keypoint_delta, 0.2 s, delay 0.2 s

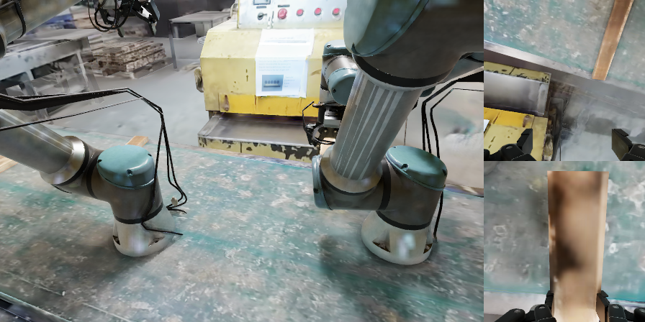R 237 475 816, 3 100 8, -96 0 28, 48. L -301 141 961, 5 87 49, -100 2 5, 88. Camera 560, -2 51 86, 100 4 0

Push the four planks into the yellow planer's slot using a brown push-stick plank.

R353516378469498525549498508
